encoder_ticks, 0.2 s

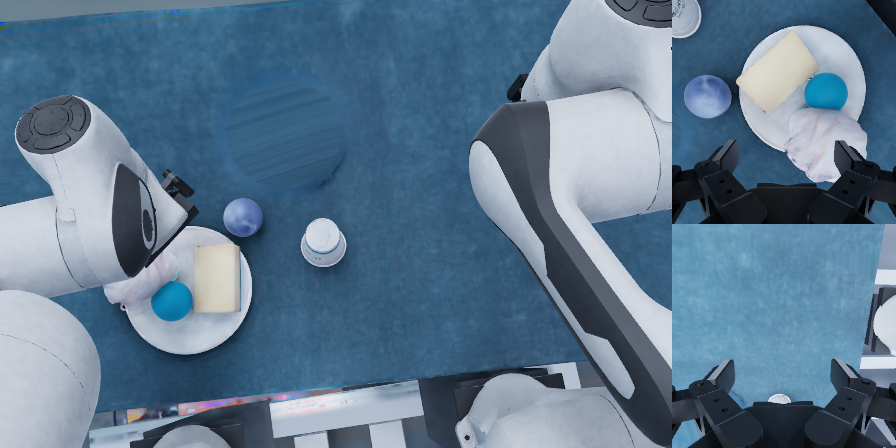R joints 0 -40 1 -154 -1 112 46, 323 -246 300, -4 -2 -100, -100 -1 4, 85. L joints 14 -17 -19 -160 -9 137 97, 340 230 145, -11 -1 -99, -66 74 7, 85. Camera 125 10 994, 22 -3 -97, -15 -99 0
2052,1598,2061,297,2040,3320,2567,85,2212,1854,1835,223,1940,3611,3152,85

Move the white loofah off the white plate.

2052,1598,2061,297,2040,3320,2567,85,2234,1793,1854,163,1927,3652,3122,85
